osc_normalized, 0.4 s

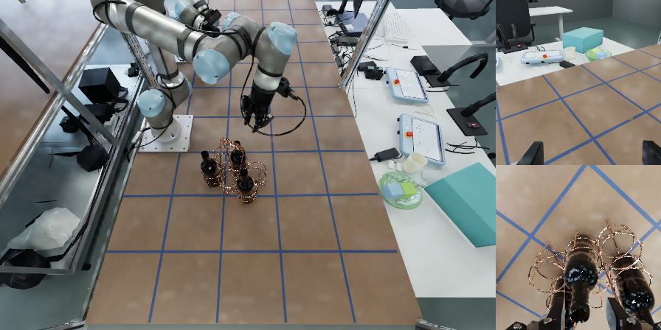R 444 -569 309, -25 -16 -95, 63 -78 -3, 43. L 366 -99 289, 79 -45 -43, -50 -87 0, 88. Camera 441 -1060 896, -1 49 -87, 100 0 -1

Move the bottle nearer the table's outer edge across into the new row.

[-0.006, -0.464, -0.049, -0.015, 0.064, -0.792, 0.01, 0.000, 0.000, 0.000, 0.000, 0.000, 0.000, -1.00]
